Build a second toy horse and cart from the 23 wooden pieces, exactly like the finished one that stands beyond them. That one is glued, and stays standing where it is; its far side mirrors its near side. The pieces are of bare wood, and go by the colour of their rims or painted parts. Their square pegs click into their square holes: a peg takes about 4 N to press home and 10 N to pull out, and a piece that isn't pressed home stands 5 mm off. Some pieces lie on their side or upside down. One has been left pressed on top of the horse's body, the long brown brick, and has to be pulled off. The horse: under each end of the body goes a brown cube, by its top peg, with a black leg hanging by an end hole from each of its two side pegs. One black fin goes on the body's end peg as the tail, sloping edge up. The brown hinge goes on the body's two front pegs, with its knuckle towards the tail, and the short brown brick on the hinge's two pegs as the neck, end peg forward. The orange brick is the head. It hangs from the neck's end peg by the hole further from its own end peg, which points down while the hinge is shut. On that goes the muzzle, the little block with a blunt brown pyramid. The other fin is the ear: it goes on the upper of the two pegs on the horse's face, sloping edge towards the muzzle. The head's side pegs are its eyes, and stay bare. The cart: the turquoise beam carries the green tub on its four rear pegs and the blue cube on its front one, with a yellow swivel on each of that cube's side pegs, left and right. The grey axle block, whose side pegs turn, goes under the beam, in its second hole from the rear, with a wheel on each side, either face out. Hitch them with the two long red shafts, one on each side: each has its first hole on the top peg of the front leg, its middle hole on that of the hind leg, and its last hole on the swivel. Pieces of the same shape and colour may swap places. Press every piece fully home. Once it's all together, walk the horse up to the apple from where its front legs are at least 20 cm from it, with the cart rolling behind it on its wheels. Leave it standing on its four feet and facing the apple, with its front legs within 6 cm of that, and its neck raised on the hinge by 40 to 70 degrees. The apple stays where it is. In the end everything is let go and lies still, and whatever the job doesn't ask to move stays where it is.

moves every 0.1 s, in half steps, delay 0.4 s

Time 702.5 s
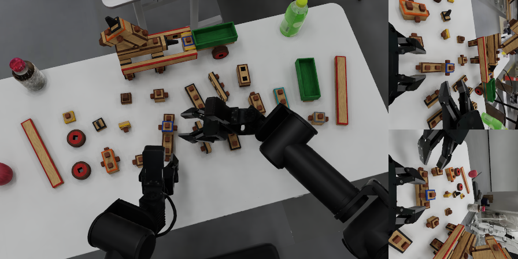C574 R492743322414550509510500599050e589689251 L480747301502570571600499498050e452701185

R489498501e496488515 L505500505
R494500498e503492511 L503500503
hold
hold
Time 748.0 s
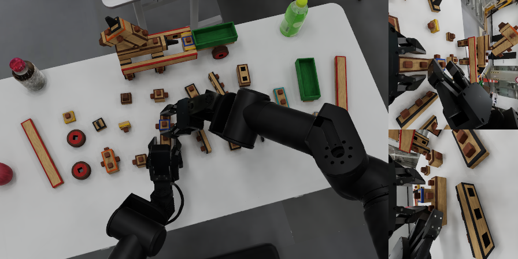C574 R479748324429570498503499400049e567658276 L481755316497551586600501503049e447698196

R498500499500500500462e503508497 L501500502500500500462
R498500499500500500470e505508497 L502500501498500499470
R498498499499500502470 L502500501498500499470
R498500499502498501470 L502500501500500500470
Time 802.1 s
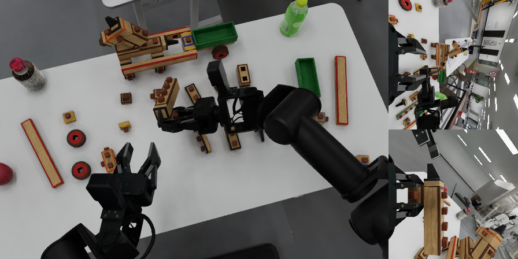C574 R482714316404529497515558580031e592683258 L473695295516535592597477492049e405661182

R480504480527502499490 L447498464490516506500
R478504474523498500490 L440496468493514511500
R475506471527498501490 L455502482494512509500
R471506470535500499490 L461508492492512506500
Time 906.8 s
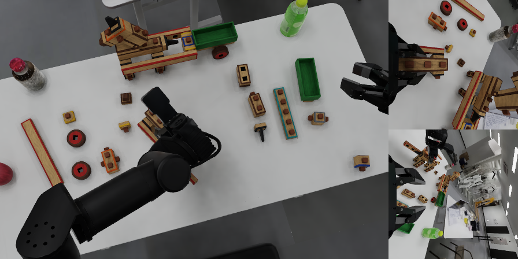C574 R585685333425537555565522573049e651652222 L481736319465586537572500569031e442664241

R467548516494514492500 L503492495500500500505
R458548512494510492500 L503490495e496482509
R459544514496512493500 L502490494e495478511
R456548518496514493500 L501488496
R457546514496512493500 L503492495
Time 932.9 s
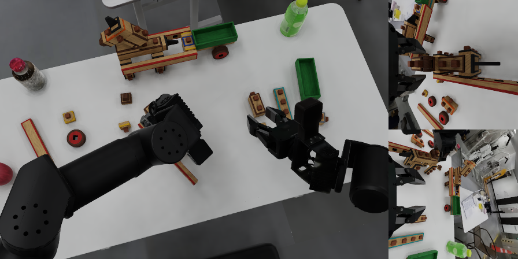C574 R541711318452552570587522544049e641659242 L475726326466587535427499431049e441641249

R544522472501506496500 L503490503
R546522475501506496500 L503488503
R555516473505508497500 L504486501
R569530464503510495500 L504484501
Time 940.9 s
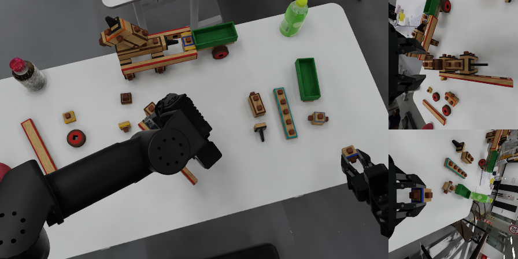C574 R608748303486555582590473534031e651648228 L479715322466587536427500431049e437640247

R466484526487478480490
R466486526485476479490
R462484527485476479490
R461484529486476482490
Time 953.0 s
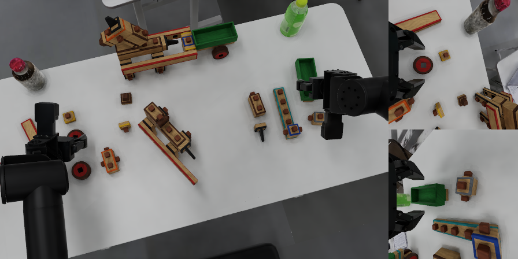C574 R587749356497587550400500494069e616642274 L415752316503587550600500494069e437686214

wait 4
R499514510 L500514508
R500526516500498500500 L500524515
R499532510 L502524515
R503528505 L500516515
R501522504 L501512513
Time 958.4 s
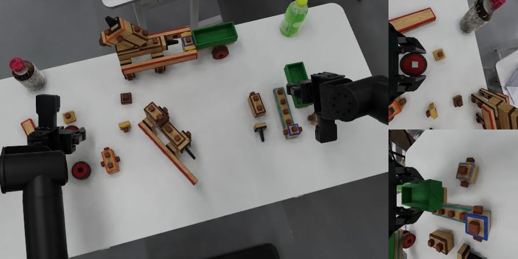C574 R577748353491587549402500480052e615640275 L415751321503587550600499494051e437683219

R495490511
R495490511
R497490510
R498492508
R498496506
hold
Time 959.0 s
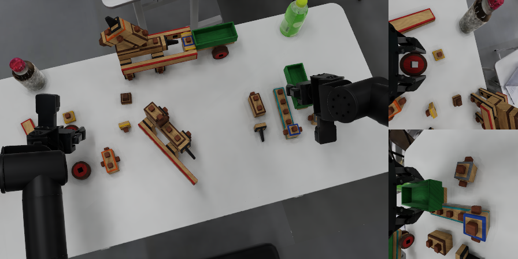C574 R577748353490586549402500480052e614641275 L415751321503587550600500494051e437683219

hold
hold
hold
R486502476
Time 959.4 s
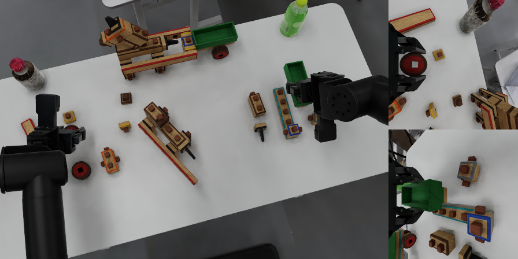C574 R577747354490586550402500480052e615641275 L415751321503587550600500494051e437683219

R474502456
R474504456
R482502466
R485502469
R485502471
R489502479
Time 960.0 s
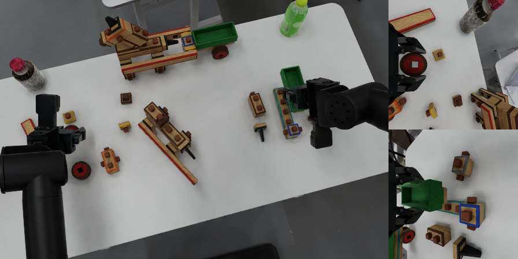C574 R573748349490586550402500480052e617640274 L415751321503587550600500494051e437683219

R492504481
R496504483
R494504482
R495504486
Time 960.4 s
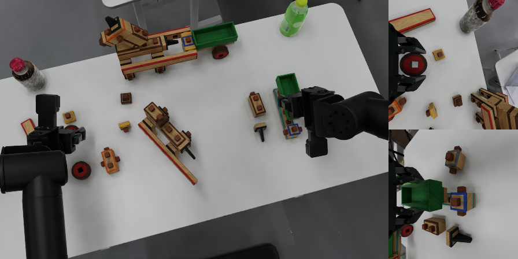C574 R570747344490586550402500480052e618640273 L415751321503587550600500494051e437683219

R498506491
R503510497
R503512497
R501512496
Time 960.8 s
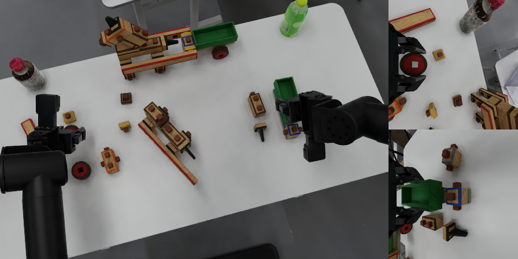C574 R568748341490586550402500480052e619640272 L415751321503587550600500494051e437683219

R501508496
R503504497
R502504499
R502504499
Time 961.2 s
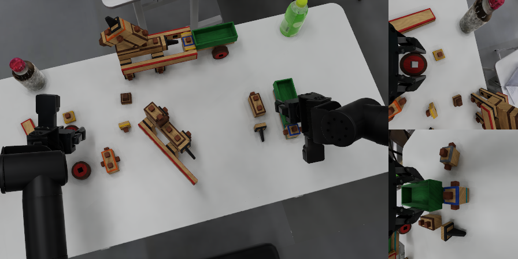C574 R568749341490586550402500480052e619641272 L415751321503587550600500494051e437683219

R503504497
R501502496
hold
hold
hold
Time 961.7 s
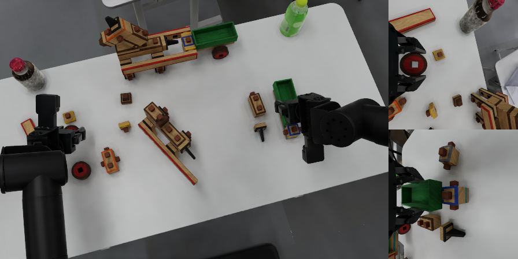C574 R568749341490586550402500480052e619641273 L415751321503587550600500494051e437683219

hold
R502498499498500499490
R502500499
R499502502
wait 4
R499498498
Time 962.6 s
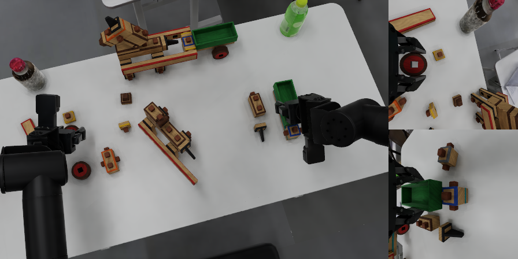C574 R569750341490586550402500480052e619641272 L415751321503587550600500494051e437683219

R499496496
R501498496
R502500501
hold
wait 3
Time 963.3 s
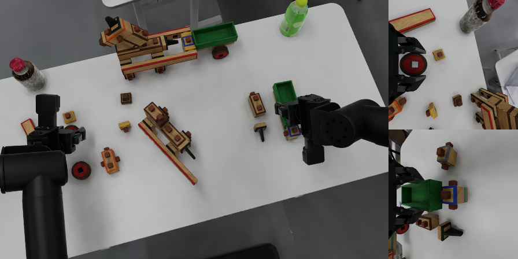C574 R568750340490586549402500480052e619641272 L415751321503587550600500494052e437683219

hold
R501500498
R501502498
R501506498
R501506498
R500506500
R498504499
R498504499
R500506500
R499506502
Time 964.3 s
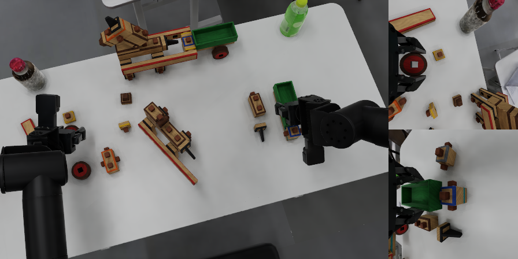C574 R569751340490586549402500480052e619642272 L415751321503587550600500494052e437683219

hold
hold
hold
hold
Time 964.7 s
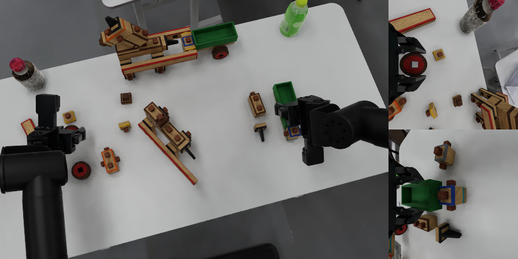C574 R569751340490586549402500480052e618642273 L415751321503587550600500494052e437683219

R499506496
R502514494498500499490
R503518490
R504524485496500499490
R507526481495498497490
R508528477495496497490
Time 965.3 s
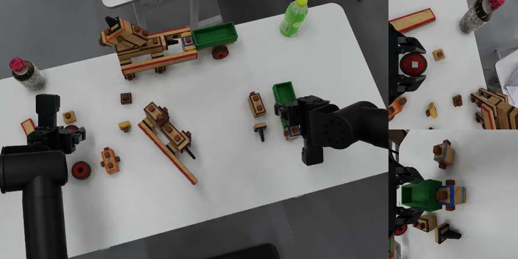C574 R568752340490586550402500481052e618643273 L415751321503587550600500494052e437683219

R506522477494498498490
R506520477494502500490
R507520479492502498490
R507520479491498496490
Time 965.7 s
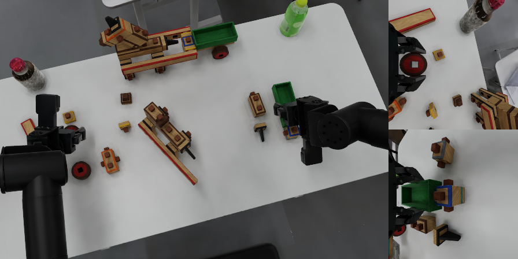C574 R568753341490586550402500480052e617643273 L415751321503587550600500494052e437683219

R505508489497498497490
R500500500500500500490
R500500500
hold
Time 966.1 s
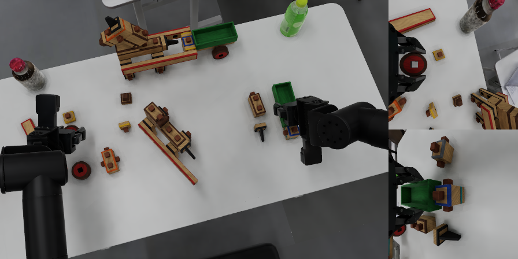C574 R568754340490586549402499481052e617644273 L415751321503587550600500494052e437683219

hold
hold
R501478498
R501454498
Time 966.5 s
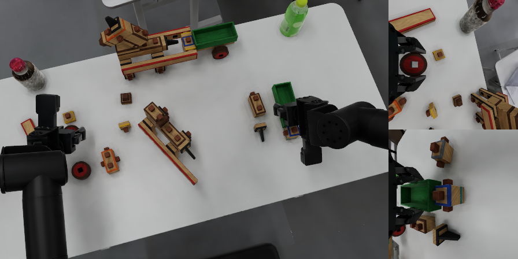C574 R568754340490586549402500481052e617643273 L415751321503587550600500494052e437683219

R516434500500502500490
R530428497502506501490
R559432488502512501490
R576434478501516502490
R578452477502516501490
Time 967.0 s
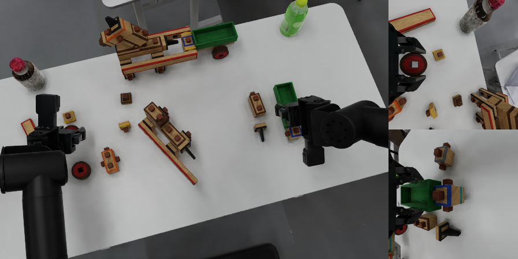C574 R569749339491587548402500481052e620641271 L415751321503587550600500494052e437683219

R570468479502514501490
R563476479500514500490
R567484480500514500490
R565494480502514501490e537506452
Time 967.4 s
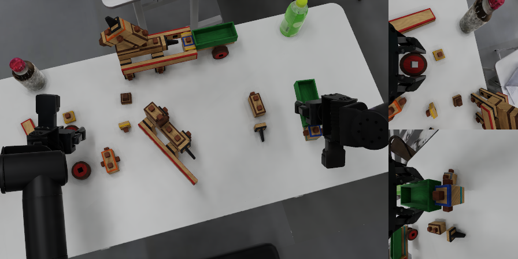C574 R583736335495587550400500491052e633634263 L415751321503587550600500494052e437683219

R563500479500512500490e532508455
R537502485498506501490
R527506491500506500490
R529506493502506501490
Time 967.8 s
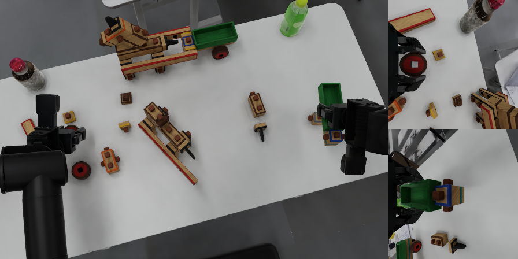C574 R596733330500586551400500500052e641633254 L415751321503587550600500494052e437683219

R532510488500506500490
R525508490
R514504495500502500490
R507508498
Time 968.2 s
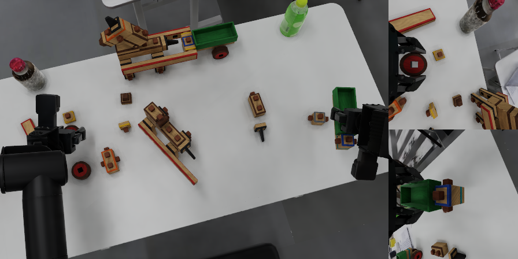C574 R604734328502586550400500505052e645633249 L415751321503587550600500494052e437683219

R502512501
R502516501
R502514501
R502514501
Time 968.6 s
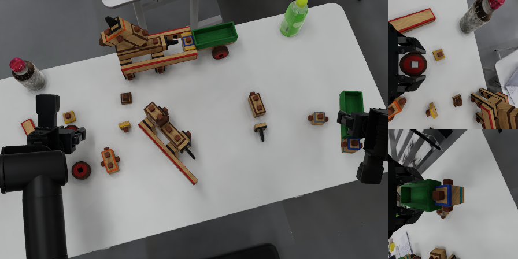C574 R607736326503586550400500507052e646634247 L415751321503587550600500494052e437683219

R502512501
R499506502
hold
hold
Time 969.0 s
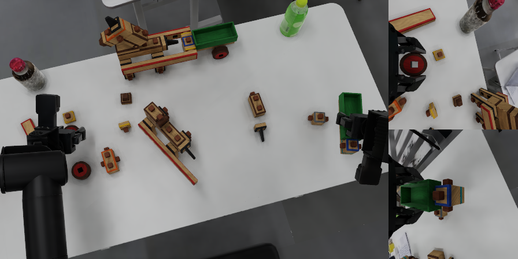C574 R607738326503586550400500507052e645634248 L415751321503587550600500494052e437683219

hold
hold
hold
hold
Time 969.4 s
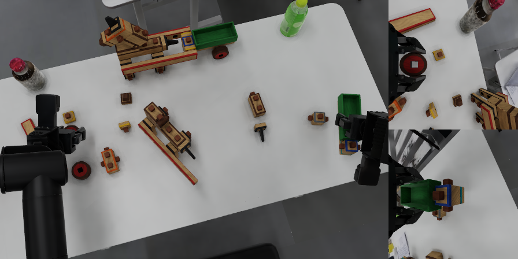C574 R607740326504586550400500507052e645635249 L415751321503587550600500494052e437683219

R474500504500502500490
R453502506
R451504504
R463504501
R469502500
R467502502502500501490
R477502502
R480504497
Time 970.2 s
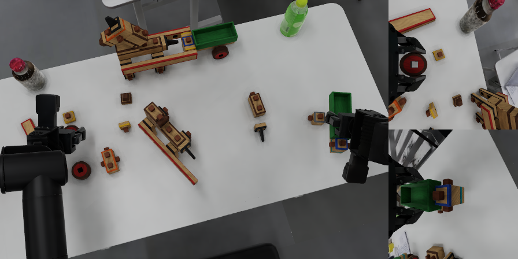C574 R600740327504586550400500508052e642636252 L415751321503587550600500494052e437683219

R484502500
R482500499
R488500499
R492504498
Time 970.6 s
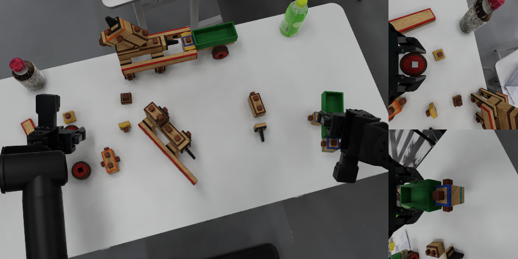C574 R595740328505586551400500509052e640637255 L415751321503587550600500494052e437683219

R496506499
R498508499
R501510498
R501506498
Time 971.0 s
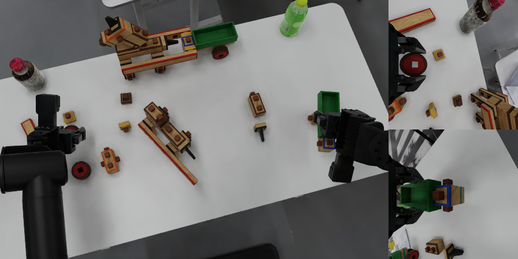C574 R593741328504586551400500509052e639637256 L415751321503587550600500494052e437683219

R501504498
hold
hold
hold
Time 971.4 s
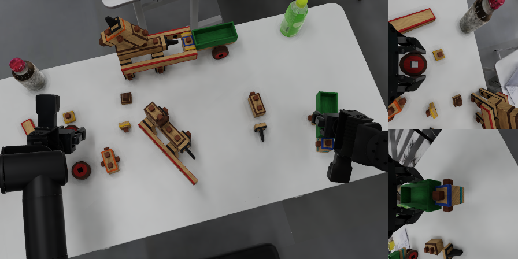C574 R593742328504586551400500509052e638637257 L415751321503587550600500494052e437683219

hold
R501498498
R501496498499502502490
R501498498
R500500500
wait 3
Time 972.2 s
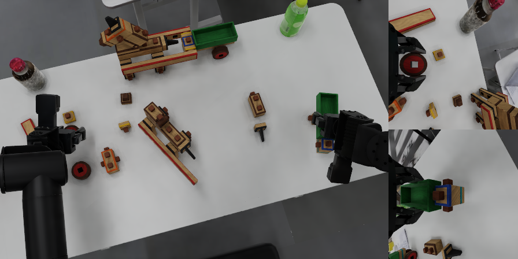C574 R593742328504586551400500509052e639638257 L415751321503587550600500494052e437683219

hold
R499500502
hold
R499502502
R498504499
R500506500
R500506500
R500506500
R500506500
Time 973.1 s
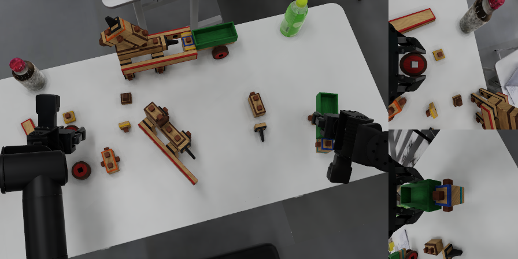C574 R593742328504586551400499510052e638638257 L415751321503587550600500494052e437683219

R501510498
R501514496
R501514496499500498490
R502514499
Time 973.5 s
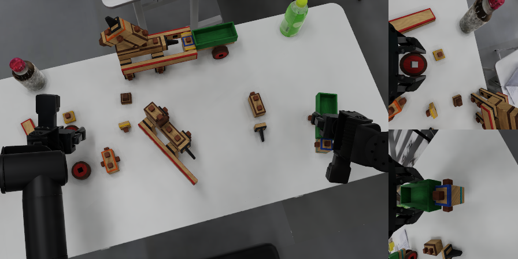C574 R592743328504586551400499510052e638638257 L415751321503587550600500494052e437683219

R502514494499496498490
R503512490499494496490
R502508492500502500490
R503506495499508504490
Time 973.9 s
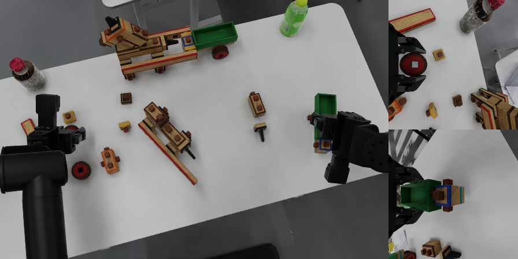C574 R592745328505586551400500510052e637639258 L415751321503587550600500494052e437683219

R503506495495504503490
R502506494490496499490
R501502496494496498490
R501498498502498499490
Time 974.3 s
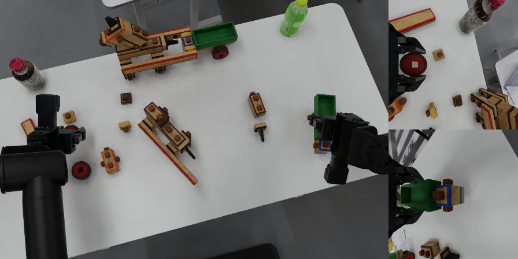C574 R592746328505585552400499510052e637639258 L415751321503587550600500494052e437683219

hold
hold
hold
hold
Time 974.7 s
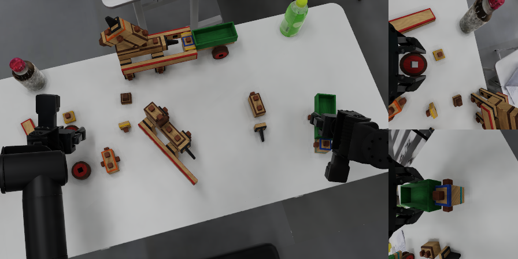C574 R592746328504587550400499509052e637639258 L415751321503587550600500494052e437683219

R500476500 L530476497502514494490
R499452502 L559452495503526488490
R477436502499500510490 L569442495503530488490
R455434499497500518490 L570444493503530488490
R439446495494498523490 L562450493503526490490
